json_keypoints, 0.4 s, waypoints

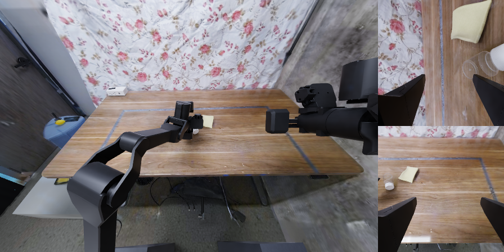R 351 -261 279, 76 -3 -65, -2 -100 2, 86. L 560 30 106, 84 -26 -47, -48 3 -88, 64. Camera 83 40 541, 69 0 -72, -2 -100 -1
{"right": {"points": [259.4, -256.8, 356.9, 352.2, -207.5, 278.3, 349.7, -313.5, 280.5]}, "left": {"points": [459.2, 61.8, 163.0, 539.8, 31.3, 69.4, 580.5, 29.1, 143.2]}}

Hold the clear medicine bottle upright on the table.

{"right": {"points": [259.3, -256.8, 357.0, 352.2, -207.6, 278.5, 349.7, -313.5, 280.6]}, "left": {"points": [468.1, 37.1, 171.4, 537.9, 41.4, 64.8, 582.7, 2.9, 127.1]}}
